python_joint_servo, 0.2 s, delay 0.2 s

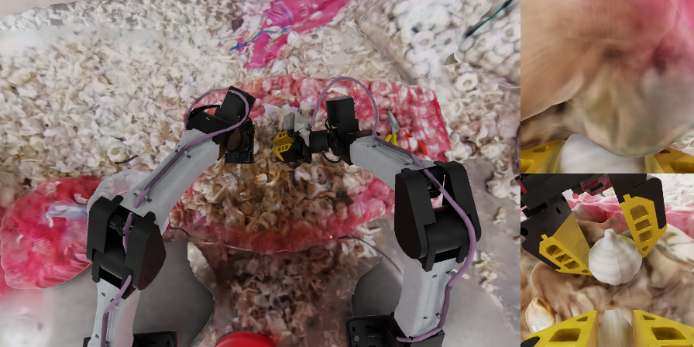R joints 9 131 84 -6 -64 -44, 463 -71 115, 12 93 -35, 99 -15 -8, 20. L joints -31 138 118 -47 5 -114, 475 4 101, 29 -28 -92, 94 -8 32, 44. Camera 143 -4 789, 34 -2 -94, -7 -100 0
right.servo_j([0.163, 2.287, 1.474, -0.099, -1.115, -0.773])
right.gripper.move(0.020)
left.servo_j([-0.532, 2.401, 2.057, -0.826, 0.095, -1.988])
left.gripper.move(0.044)

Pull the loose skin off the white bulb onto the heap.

right.servo_j([0.177, 2.119, 1.358, -0.115, -0.831, -0.635])
right.gripper.move(0.000)
left.servo_j([-0.518, 2.249, 2.068, -1.004, 0.108, -1.964])
left.gripper.move(0.000)
